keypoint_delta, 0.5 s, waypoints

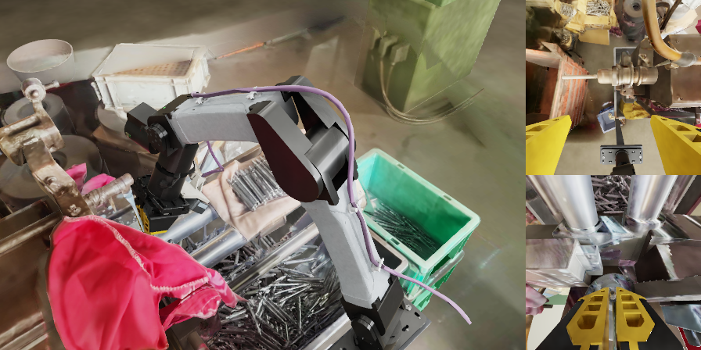R -213 632 458, -40 85 -34, 64 0 -77, 5. L -511 410 78, -28 89 37, 78 -1 63, 93. Camera 706, 0 73 68, 100 1 0

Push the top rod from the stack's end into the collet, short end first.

R479510486505502496499501502 L500500500
